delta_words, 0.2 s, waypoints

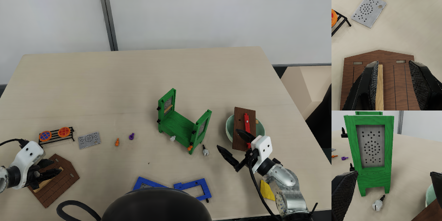R 200 550 335, -65 6 76, 76 0 65, 82. L -304 596 267, 47 69 55, 76 0 -65, 35. Camera 671, 2 78 63, 100 -2 0

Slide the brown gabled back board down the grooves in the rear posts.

R right 0 tipaway 0 open 1 L left 23 down 15 near 11 tipnear 3 ccw 1 tipleft 2 open 1
